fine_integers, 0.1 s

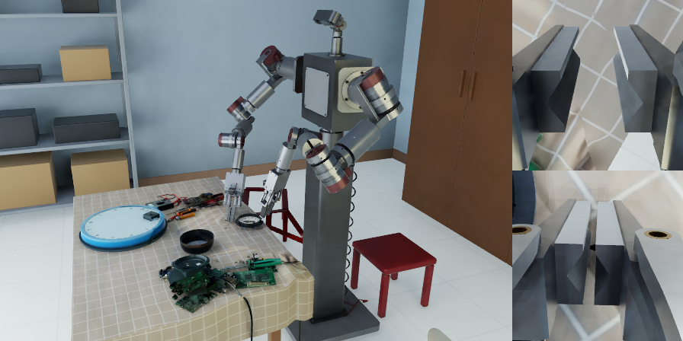R 370 -103 17, 27 39 -88, 82 -57 0, 3. L 302 153 147, 18 -28 -94, -87 -50 -1, 17. Camera 895 1676 916, -32 -88 -34, -94 34 0
36969,-10284,1693,-25193,-13244,-6388,337,30224,15303,14716,25504,-14848,4465,1736

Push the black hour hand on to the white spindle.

36435,-10881,1574,-25257,-13281,-6337,385,30224,15301,14708,25500,-14855,4455,1846
